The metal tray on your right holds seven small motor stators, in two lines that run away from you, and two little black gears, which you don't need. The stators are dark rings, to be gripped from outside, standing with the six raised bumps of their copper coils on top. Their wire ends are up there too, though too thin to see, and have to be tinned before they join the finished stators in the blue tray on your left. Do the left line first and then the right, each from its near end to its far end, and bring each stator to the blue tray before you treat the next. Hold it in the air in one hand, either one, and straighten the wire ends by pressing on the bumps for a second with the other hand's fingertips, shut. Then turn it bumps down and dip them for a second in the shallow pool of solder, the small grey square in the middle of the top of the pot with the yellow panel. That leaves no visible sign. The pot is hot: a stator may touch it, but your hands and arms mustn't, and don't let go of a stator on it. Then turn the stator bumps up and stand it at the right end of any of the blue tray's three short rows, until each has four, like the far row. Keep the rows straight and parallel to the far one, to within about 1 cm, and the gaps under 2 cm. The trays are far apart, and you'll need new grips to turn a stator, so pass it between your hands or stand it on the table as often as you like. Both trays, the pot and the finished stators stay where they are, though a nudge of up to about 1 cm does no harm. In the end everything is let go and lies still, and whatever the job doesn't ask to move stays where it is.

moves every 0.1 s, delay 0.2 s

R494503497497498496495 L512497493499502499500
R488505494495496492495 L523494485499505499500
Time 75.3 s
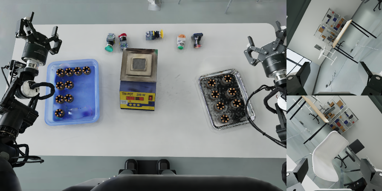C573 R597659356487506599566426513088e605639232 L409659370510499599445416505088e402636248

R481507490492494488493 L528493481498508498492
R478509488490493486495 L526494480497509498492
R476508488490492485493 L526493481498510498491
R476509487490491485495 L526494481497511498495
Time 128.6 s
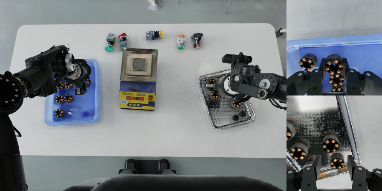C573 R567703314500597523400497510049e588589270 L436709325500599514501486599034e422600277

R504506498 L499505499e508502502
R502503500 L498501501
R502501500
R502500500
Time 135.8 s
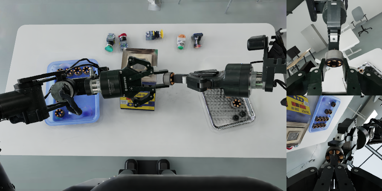C573 R516628298414545522450429450000e611573243 L514632299599500510491447584034e403601267

R498501499
L501498499
L501498499
L501498499
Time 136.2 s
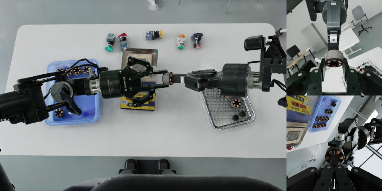C573 R516629299414546522450429450000e611573244 L513632299599501511491447584034e403601267

L501498499
L501498499
L501497499
L501497499
L502498499
L502498499
L502498499
L501498499
L501498499
L502498499
L502498499
L501498499
L501498499
L502498499
R502499498 L494503503503502501490
R506497497 L487508506505503504490
R509495497500499500540 L487512511509503508490
R511494497500500500540 L491512513512505511490
R513494498501500499540 L493511514514506512490
R514493497501500499522 L494511513515506513490e504497503
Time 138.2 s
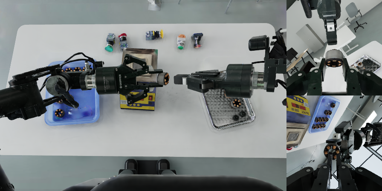C573 R518628297413545521451429450020e612573242 L510636301600507505501439579034e403600267

R515493498502500500509 L494511512514506513490e504498503
R516495498503499500500 L494510514513505512490
R511500499504498499500 L494510514514506512490
R505503501506498499500 L495509513515506511490
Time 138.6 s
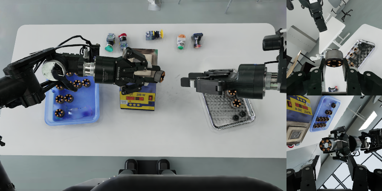C573 R523625296413545521451430448051e614573237 L507641306597525499520426564034e405598269

R499507502506498499500 L495510513514506512490
R496510502505498499500 L495509513514506512490
R494511500505497499500e500508507 L494509513514506512490
R494511500505497499500e501509507 L494510512514506512490
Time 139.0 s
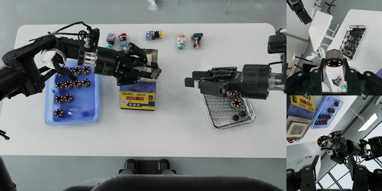C573 R525626297413545523451435441051e615574236 L505645310591542497539419545034e409594271

R494511501505497499500 L494510512514506512490
R494511501506497499500 L495509513514506512490
R494510501506497499500 L495509513514506512490
R494510501505497499500 L495509513514506512490
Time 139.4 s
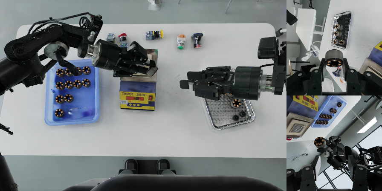C573 R522630298413544523453442434051e614577239 L502650315582558499556421523034e412591273

R493510500505497499500 L495509513514506511490
R494510501505497499500 L495509513514506511490
R495511501505497499500 L495510513514505512490
R495511501506497499500 L495510513514506512490
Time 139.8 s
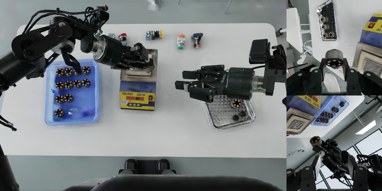C573 R519633299413543524455448427051e613578243 L500654320571571505571429501034e416589274

R494511501506497498500e499510507 L496509511513507512490
R494511502505497498500e499511507 L495509511513506512490
R495511502505497499500 L495509511514506512490
R495511502506497499500 L495510511514506512490
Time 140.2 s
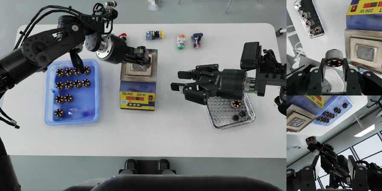C573 R517637300412542524458456421051e612580246 L497658325558580514581445481034e419587275

R494510501506497499500 L495510511514506512490
R494511502505498499500 L495510510513507512490
R495511502505498499500 L495510510513507512490
R495511501506497499500 L494510511514506512490
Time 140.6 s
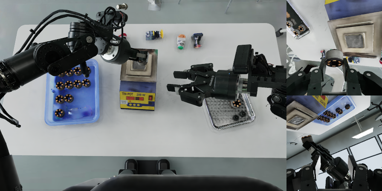C573 R514640301412541524460463416051e611583249 L495662330546585527586465464034e422585275

R495511502506497498500 L494514511514506512490
R494512502505497498500 L495517510513507512490
R495509501504498499500 L497523506508505508490
R497507500503499499500 L499526502504502504490
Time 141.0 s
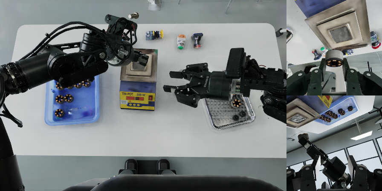C573 R512644302411540524463472411051e610585252 L492667335534585541586489450034e426585276

R499505500 L498524501
R499505500502499500500 L498519501501500501490
R499504500 L498515502
R500504500501499499500 L499513501501500501490
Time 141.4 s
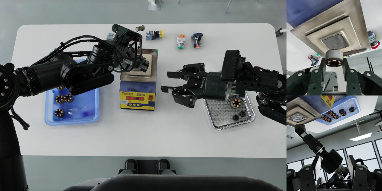C573 R511646302411539524465476410051e609586253 L492675336531584545585497447034e429589278

R500503500 L498510501
R500503500 L498508501
R500502500 L498507502
R501502500 L499507501
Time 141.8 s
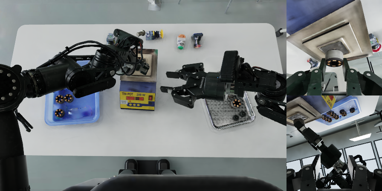C573 R510647302411539524465477409051e608587254 L492680336530584546584499447034e430592278

R501502499 L499506501
L499505501
L499504502
L499504501
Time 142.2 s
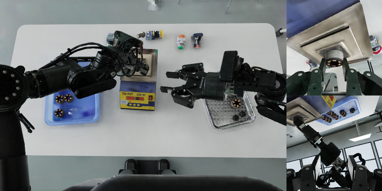C573 R510647302411539524465477409051e608587254 L492682336530584546585499447034e430593278

L498502501
L498501501
L498501501
L498501501
L498501501
L498501501
L498501501
L498501501
L498501501
L498501501
L498501501
L498501501
L498501501
L499501501
L499501501
L498501501
R498500506 L499486499499499500490
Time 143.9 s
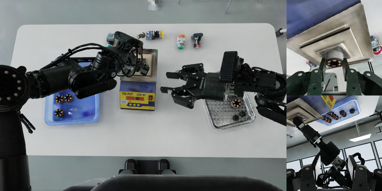C573 R511647302411540524465477409051e608587254 L492683336530584546585499447034e430593278

R497501511501499500500 L499471497498498499490
R496500510 L502468499499498498490
R495501513502499500500 L502471494495495494490
R494501518503499500500 L502471486490492490490
R493501522 L502468486490491489490
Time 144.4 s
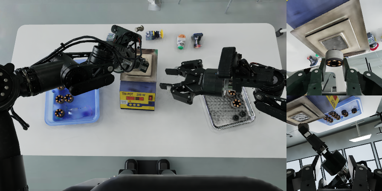C573 R510648306411540524466479408051e606588257 L492674335531585543586495450034e428588277

R492501522502499500500 L502469486490491489490
R493502521502498500500 L502469486490491490490
R493502518502498500500 L502470486490491490490e490479491
R482507514 L502474489492493491490e494480491
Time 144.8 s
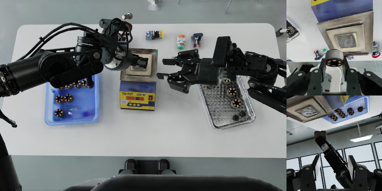C573 R508649315411539524467482407051e602590261 L493663328538586534590474464034e422582275

R471511510 L501479493495495494490
R466513507e479518515 L501488496497497497490
R465512507e478519514 L501495498
R475510504 L501498499
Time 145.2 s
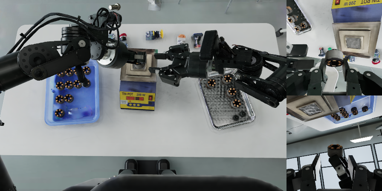C573 R500652320411539524468484407051e595594267 L493654324544585529589461477034e419576272

R484506501 L501498499e505491498
R493502502 L502498499e505491498
R497500501 L502498500
R499499501500500500471
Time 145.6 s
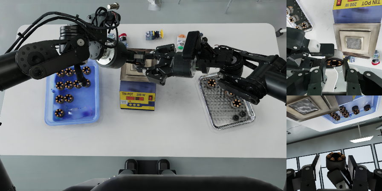C573 R492655322411539524468484407051e589599270 L493654324545585528589461477034e419575271

R499499500500500500471
R499499500500500500482
R500499501500501500489
R500499501500501500489 L496491496500501500518
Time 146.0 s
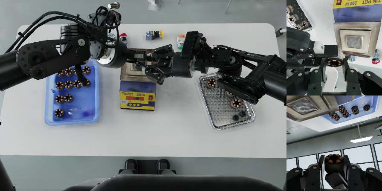C573 R492656322411539523469483407035e589599271 L493653324544585529589461477034e419574271

R500499502500500500489 L491481493500501500518
L486472491500500500513e489477483
R499500498 L483468492e488475480
R499500498 L486474495
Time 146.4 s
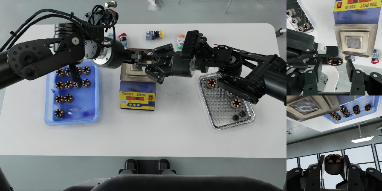C573 R492655323411539524468484407035e589599271 L491649321545585527589461477050e418571269

R499500499479509506490 L489482496503499500500
R500500500459518511490 L490487494503498499500
R501501499452521512490 L494494496503498499500
R501502500452521512490 L497501498503498500500e500491493
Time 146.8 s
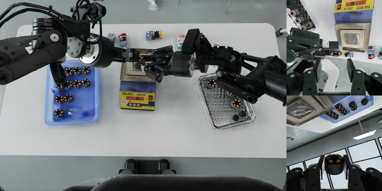C573 R491655322411539524461462416035e589600270 L487640318545584529589461476051e414565263

R500501498452520513490e506517495 L499505498503499500500e502491495
R501502499452520512490e506517495 L500503498504499500500
R502502500452521512490 L500504497504499500500
R501502500452521512490 L499504497503499499500
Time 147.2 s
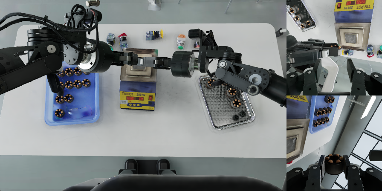C573 R491655322411539524456413478034e591605269 L486640317546583533589460477051e412562260

R501502498452521513490 L500507499503498499500
R501501499453521512490 L501510500503498500500
R501502499452520512490 L508519505
R500501500452520512490 L513526511
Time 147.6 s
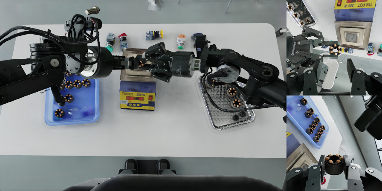C573 R491655322411539524479418554034e592608268 L487642316546580538589460477051e412563261

R500502500473512507490 L514531514
R500501500494503502490 L514531514
L511524510
L507516507
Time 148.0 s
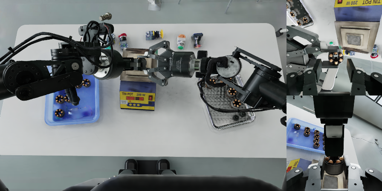C573 R491656322411539524504454589034e593611267 L492651320546580539589460477051e417567267

L502507505
L499503503
L498501502501500500472
L498501502500500500472
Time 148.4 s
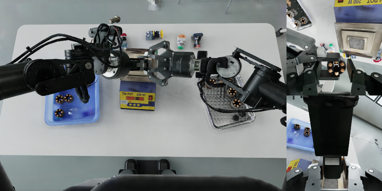C573 R492656322411539524504454589034e593611267 L495657322546580539589461477051e421571270

L499501502500499500482
L501500501500500500489
R513495496501499499516 L492495496499497500489
R527491493501499498516 L484489491498495500489
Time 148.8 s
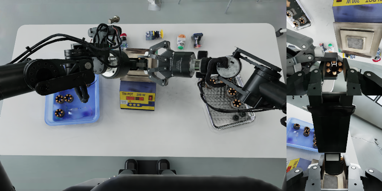C573 R492656322411539524504454589034e593610266 L494657323545580539589461477035e421571270

R537490495501499497512 L477487491498493500490
R524493497 L486491496499495500490
R521504501504496493500 L482505498497490501490
R524513501506492487500e499480503 L476516497493485501490
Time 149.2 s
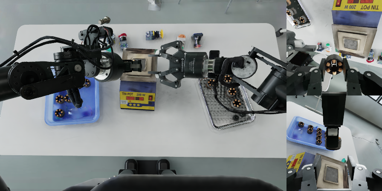C573 R501653320411540523502453588049e599607263 L490654319544581539590460483035e417568267

R529518506508491484500e496477506 L472521495491482500490
R527516506509490484500 L472521496492482500490
R526517505508490484500 L471522495492482501490e500500500
R526517504507491484500 L471521495492481501490e501499500
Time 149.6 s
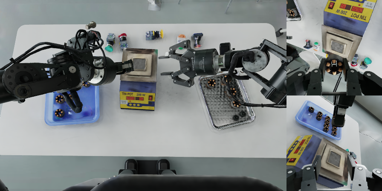C573 R511658320417554517483447583049e599601264 L481659318535585540591459507035e415569266

R526517505508491484500 L473519496493482501490
R526517505508490485500e490481507 L473520495492483501490
R526518504507490485500e488479507 L471522495491482500490
R526516506508490484500 L471520497492481500490
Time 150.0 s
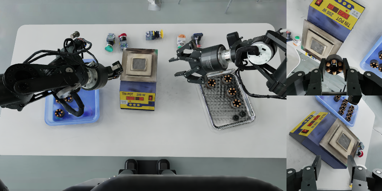C573 R521666321429569513459445573049e597597266 L470667316525589538585462535035e414570267

R525516505508490484500 L471521496492481501490e502502502
R525516505508490484500 L472521495492482501490e504502503
R525516504508490485500e490486504 L473519497493483501490
R525516504508491485500e489485504 L472520497492482500490
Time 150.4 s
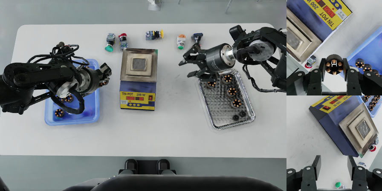C573 R532673323445583512437450559049e593591268 L459676313515594532572467561035e413573268

R526516504508490484500 L470521496491481501490
R525516504508490485500 L470520496492481501490e501508504
R526517504507490485500 L471520495492481501490e502507504
R525517503507490484500e490494504 L472520496492482501490
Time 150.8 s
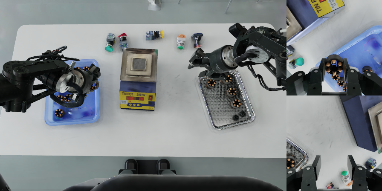C573 R543680324462591515419460543049e590587269 L449683312508597524553476581035e412577269

R525517504508491484500e490493504 L472521495492482501490
R525516504508490485500 L471522494492482501490
R524520503507490486500 L473525495492483500490
R521522502506492487500 L476528496492484500490e506518508
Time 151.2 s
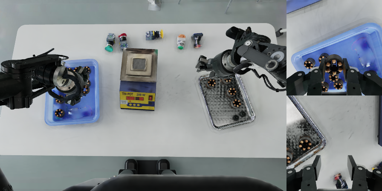C573 R554687326481596521407475527049e587586270 L439691310503599514530486594035e412581270

R515519499504494490500 L484523496494489500490e509514507
R511517498503496493500 L488520499497493501490
R509517499502497494500 L491519499497494501490
R508517498501497495500 L492518498497495501490
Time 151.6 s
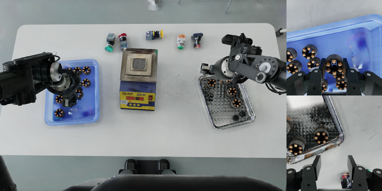C573 R561694327494596528402489515049e586588272 L431701309501600505511494599035e413587272

R507513500502497496500 L495514499498496500490
R507511500502498497500 L496512499498497500490
R505509499501499497500 L497510499498498500490e508505504
R505508499501499497500 L498508499499498500490e509503504
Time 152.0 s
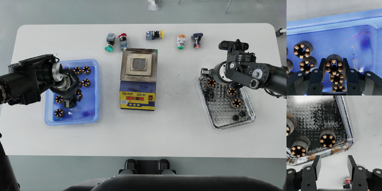C573 R564700327498595530401495511049e584591273 L428707309500600502504498600035e415593274

R506507500501499497500 L495506501500498501490
R506507500501499497500 L496506501
R505506501 L496508500499498500490
R504505500 L497505500
